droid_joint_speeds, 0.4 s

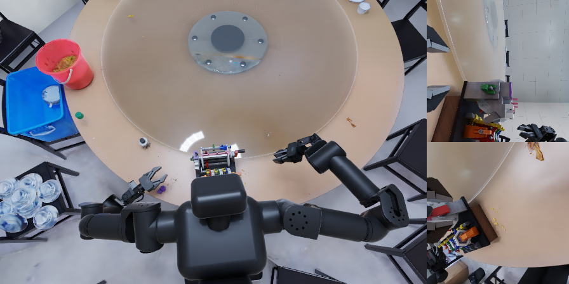R joints -108 -106 117 -131 131 -41 -58, 261 -312 222, 1 64 -77, -87 38 32, 25. L joints -21 69 -97 -73 52 -75 -15, 270 275 102, 57 -82 -8, -82 -57 -2, 46. Camera 10 4 1258, 33 -1 -94, -9 -100 -2

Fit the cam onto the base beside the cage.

[0.00, 0.01, 0.00, 0.01, 0.00, 0.00, 0.00, 0.76, 0.32, -0.07, 0.02, 0.27, -0.11, -0.24, 0.31, 0.56]
